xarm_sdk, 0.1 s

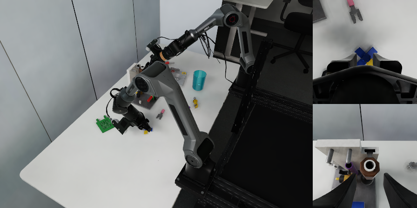R 451 -89 150, 69 6 -72, 7 -100 -2, 45. L 307 165 36, -17 -45 -87, -94 33 1, 31. Camera -106 758 851, 37 -63 -69, -86 -51 0
right.set_servo_cartesian([451.2, -89.0, 150.3, -178.7, -43.6, 3.2])
right.set_gripper_position(385)
left.set_servo_cartesian([307.3, 164.8, 35.6, 179.1, -29.0, -108.9])
left.set_gripper_position(260)

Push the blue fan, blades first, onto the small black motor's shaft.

right.set_servo_cartesian([451.3, -88.9, 150.3, -178.7, -43.6, 3.2])
right.set_gripper_position(381)
left.set_servo_cartesian([303.2, 161.1, 28.4, 178.9, -29.9, -108.5])
left.set_gripper_position(263)
